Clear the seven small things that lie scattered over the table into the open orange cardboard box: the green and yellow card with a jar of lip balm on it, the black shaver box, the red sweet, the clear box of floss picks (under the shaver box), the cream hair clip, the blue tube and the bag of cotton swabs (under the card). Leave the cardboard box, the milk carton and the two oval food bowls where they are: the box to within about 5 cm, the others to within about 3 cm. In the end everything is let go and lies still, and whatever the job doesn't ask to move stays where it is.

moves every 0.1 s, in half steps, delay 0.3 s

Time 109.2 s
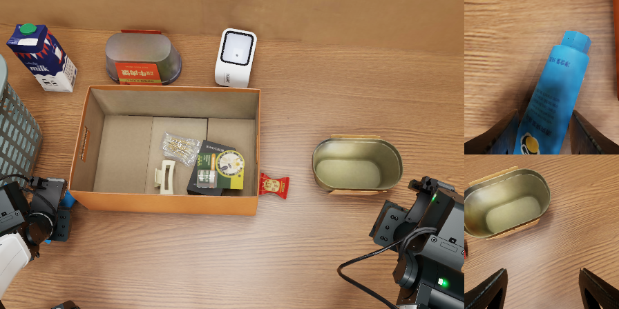C569 R577679289522582553592501460060 L401729301495589545599509492039

L502504496498498500495
L502504496498498500495
L500504494498498498495
L500504494498498498505
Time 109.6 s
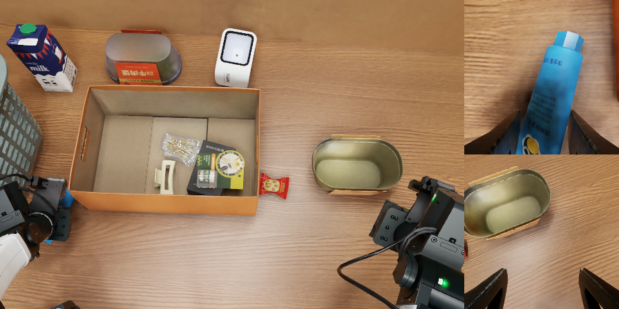C569 R577679289522582553592501460060 L401729302495589545599509492036

L500504494
L500504494
L500504494
L500504494
L500504494
L500504494
L498494500502498502500
L496482504506500504500
L493466513513500507500
L488452521519500509505
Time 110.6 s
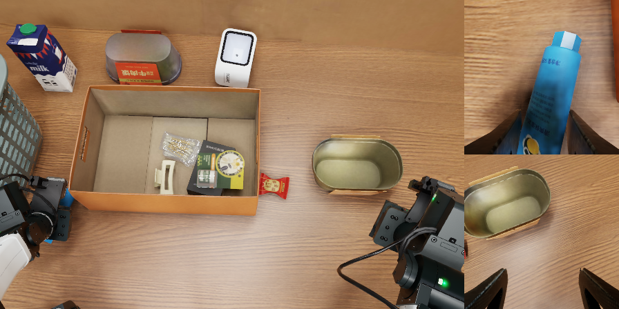C569 R577679289522582553592501460060 L401729302495589546599510492035

L488456523517500509505
L489468519513500507500
L500500500500500500505
L500500500
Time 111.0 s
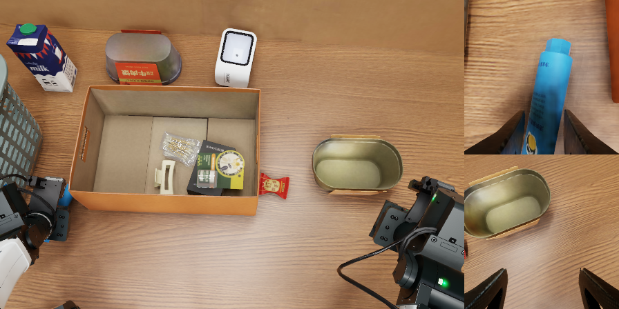C569 R577679289522582553592501460060 L401726302493587549599512492028

L500498502500500500505
L496494506502500502505
L497494508
L496494506
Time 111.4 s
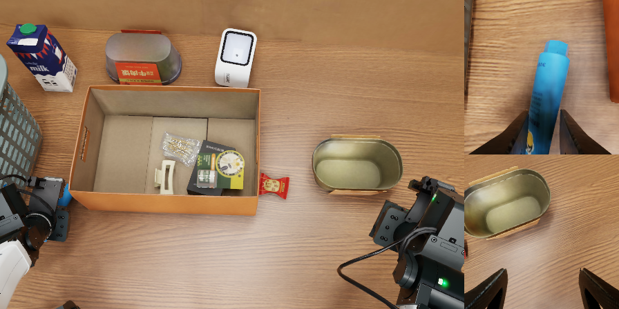C569 R577679289522582553592501460060 L401725302493587549599512492023

L496494506502500502540
L496494506502500502540
L496494506502500502521
L496494506
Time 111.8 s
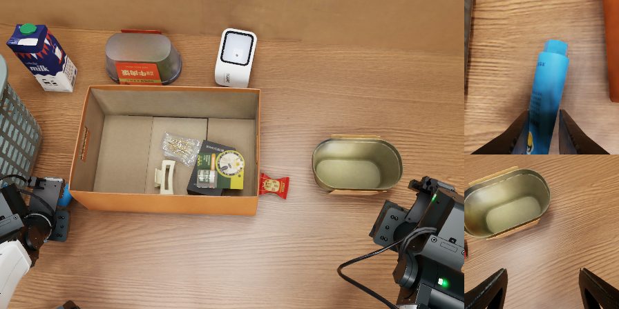C569 R577679289522582553592501460060 L401725302493587549599512492032

L496494506
L496494506
L496494506
L496494506
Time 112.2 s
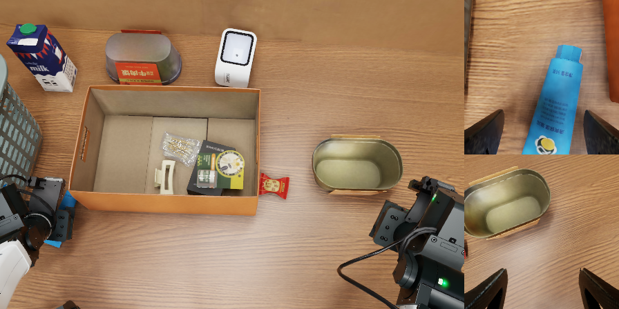C569 R577679289522582553592501460060 L401725302493587549599512492062

L496494506
L494494506
L496494506
L496494506
L496496504
L498498502
hold
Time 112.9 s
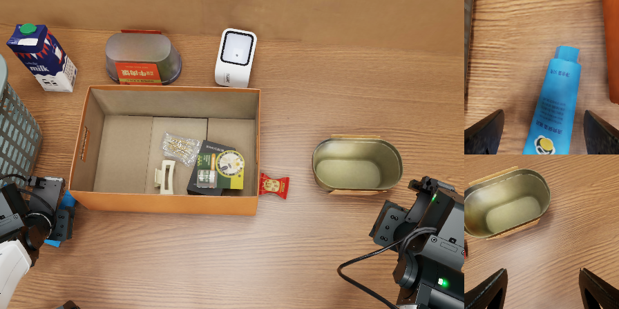C569 R577679289522582553592501460060 L401725302493587549599512492062

hold
L504508504507502489495
L510516505511504481495
L520526498510506475494
L525528488504508476500
L527532484500508480500
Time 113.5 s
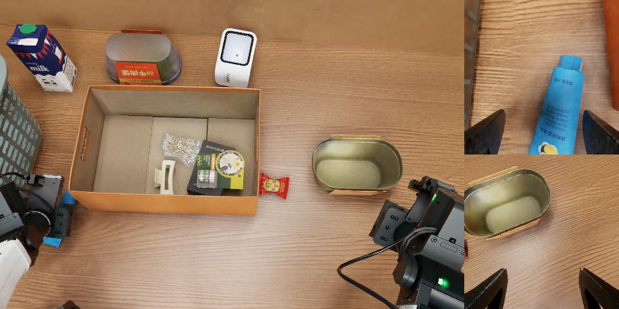C569 R577679289522582553592501460060 L400724305493585553599513492059

L527534484499506484500
L525534484497506486500
L524536480497504486500
L520532480497504488500
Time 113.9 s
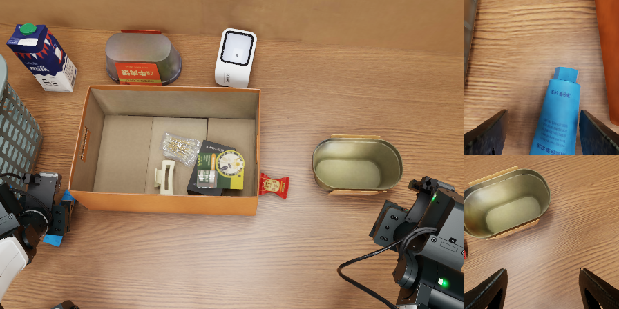C569 R577679289522582553592501460060 L401725307500582558599506491055

L520526478495502488500
L518522476493502491500
L516518477495502490495
L514518477495502490495
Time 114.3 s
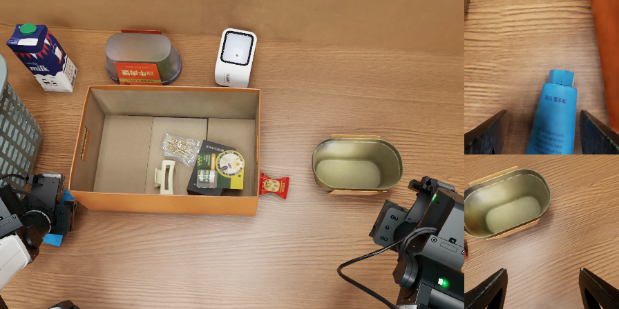C569 R577679289522582553592501460060 L402728308503581559599503490055

L514518477495502490490
L513516481496502494490
L509510487496500496490
L504506494498500498490
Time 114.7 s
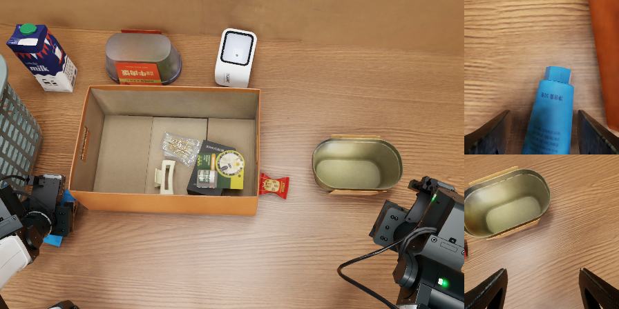C569 R577679289522582553592501460060 L403729307505581558599501490049

L502504496498500498490
L502504496498500500490
L502502498498500500490
L502502496498500500495
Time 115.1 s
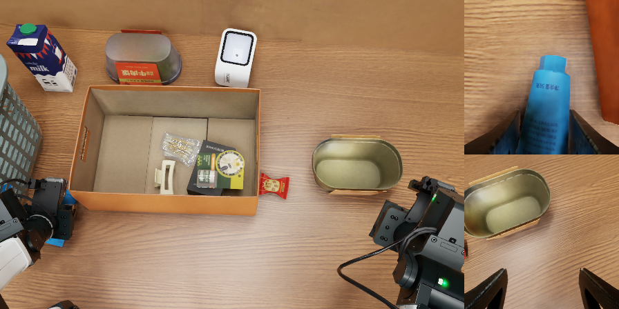C569 R577679289522582553592501460060 L404730306507582557599499489036

L502504496498500500495
L502504496498500500495
L502504496498500500505
L502502498
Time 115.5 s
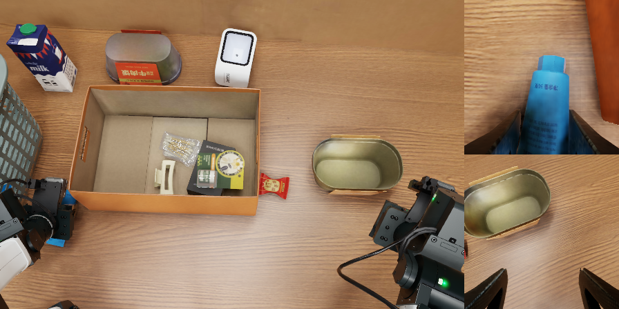C569 R577679289522582553592501460060 L404730306507582557599499489036

L502502498
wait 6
L493480509508500505500
L489458519517500509500
L485436513525488514500
L477414514531476518500
L475392508534464519500
L476380502533460517500
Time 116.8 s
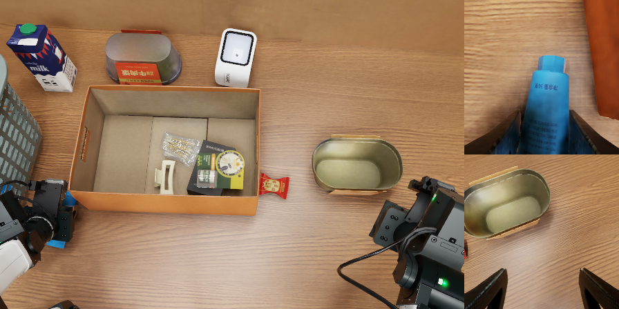C569 R577679289522582553592501460060 L405729305506581558599500490036

L482360503530466518500
L489346507524472520500
L497326532520482519500
L488350545523486516500
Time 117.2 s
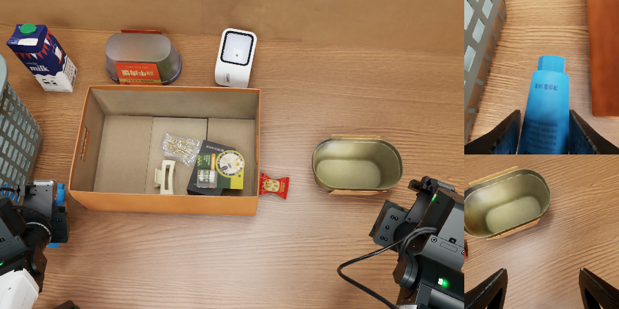C569 R577679289522582553592501460060 L403715302490573567599510504036

L494352551519490513500
L512372551506494504500
L524360572506496500500
L530380580506496494500
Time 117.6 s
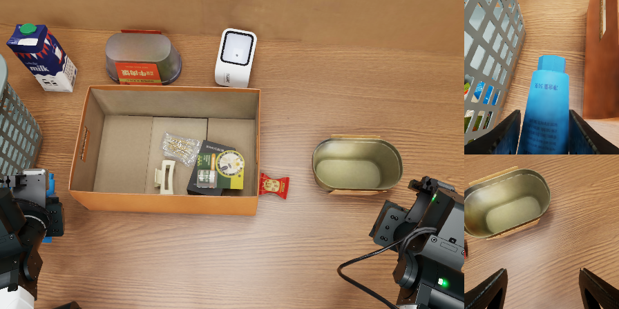C569 R577679289522582553592501460060 L405698303481572567598516510036

L538404577505494490500
L546430577503494488500
L552442578503494486500
L554456578505494486500
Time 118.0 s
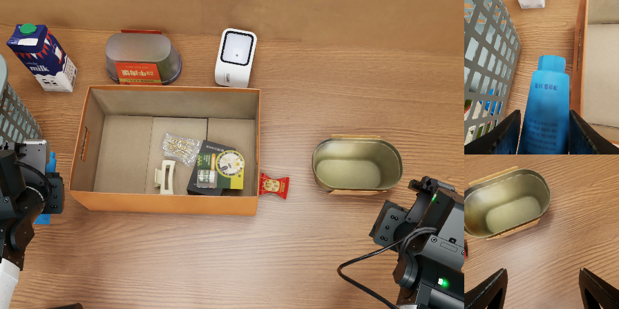C569 R577679289522582553592501460060 L410685310484578560599515507036

L557464580505492486500
L558478576505492486500
L558486576507490487500
L552500568507488489500
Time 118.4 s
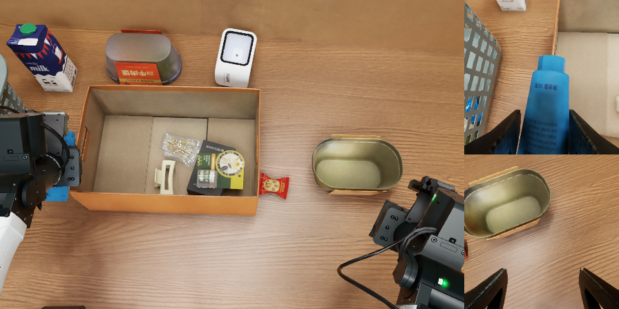C569 R577679289522582553592501460060 L419683320490584553599509505036

L546508569507486489500
L537518563507486491500
L535526557507486491500
L530532550509486493500
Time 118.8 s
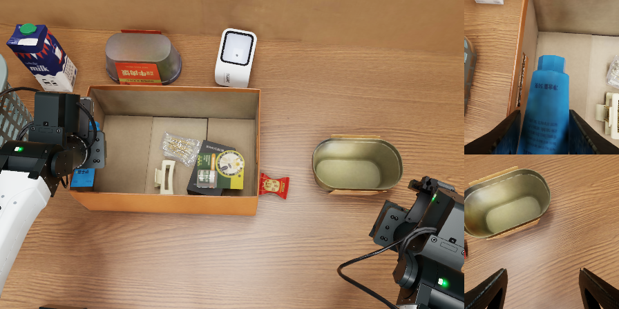C569 R577679289522582553592501460060 L428690327493588547600505506036

L526540544508486495500
L521554532506486496500
L518566525502486496500
L516570519502486498500
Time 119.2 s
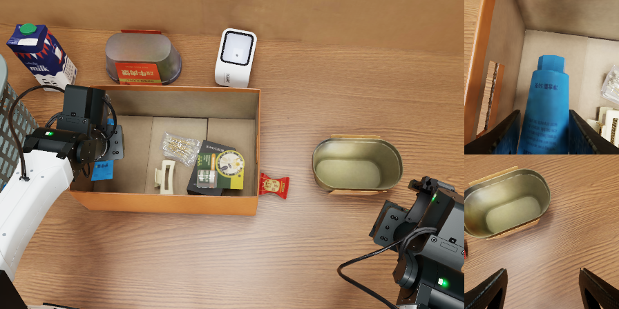C569 R577679289522582553592501460060 L433699333493589544599502511036

L514562519504486498500
L511538517506490498500
L507528517506490498500
L508522521510492499500
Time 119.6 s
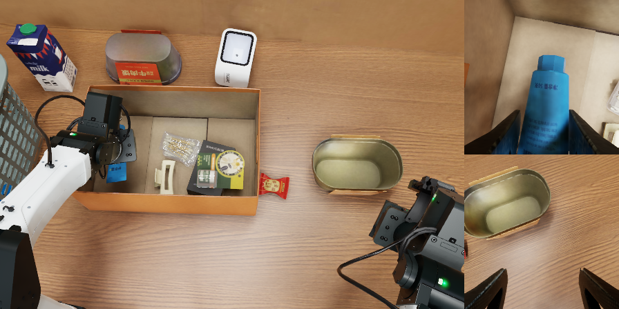C569 R577679289522582553592501460060 L436713335492591541599501517036

L508526519508492499500
L507524515506494500500
L507512517508494499500
L508504519510496499500
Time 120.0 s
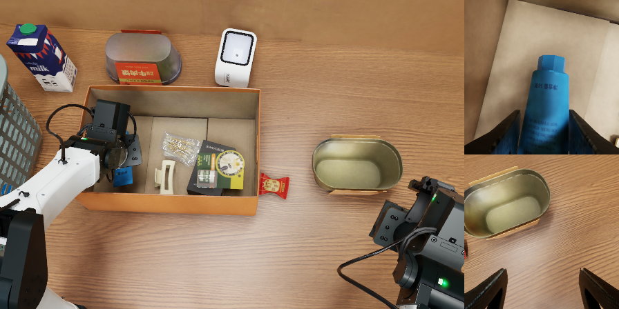C569 R577679289522582553592501460060 L436720335491591540598500521036

L508504519510498499500
L506506520508498499500
L505506518508498499500
L506506520508498499500
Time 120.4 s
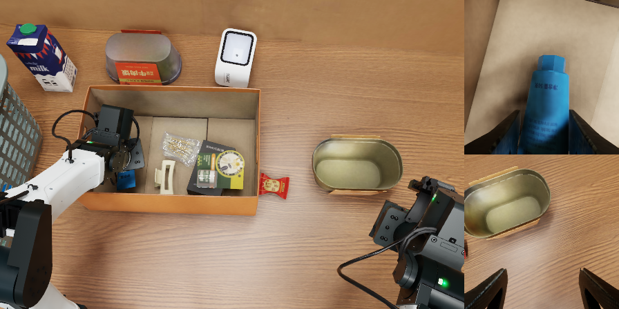C569 R577679289522582553592501460060 L436725335491591540597500522036

L506502520508498499500
L505500518506498500500
L505498516506498500500
L505498516506498500518
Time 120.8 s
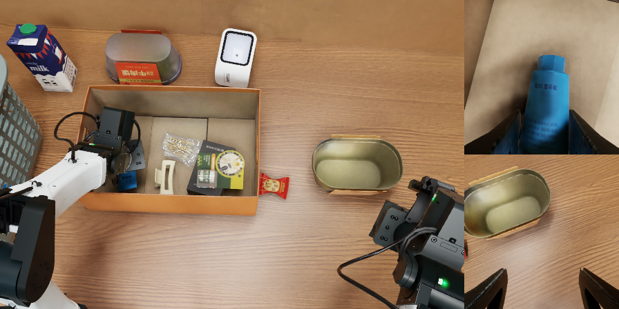C569 R577679289522582553592501460060 L436727335491591540597500522036

L505498516506498500518
L505496516508498499511
L505492514506498502500
L503494508
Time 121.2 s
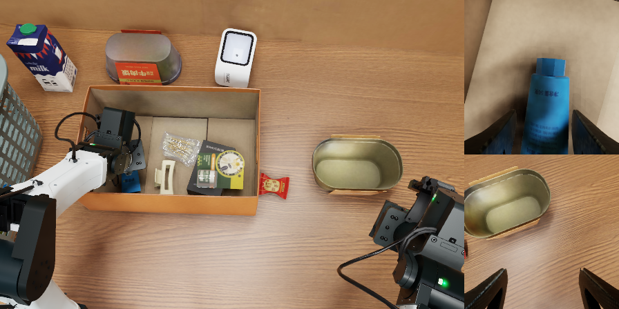C569 R577679289522582553592501460060 L436727335491591540597500522048

L502494506
L500494506
L502496506
L502496506
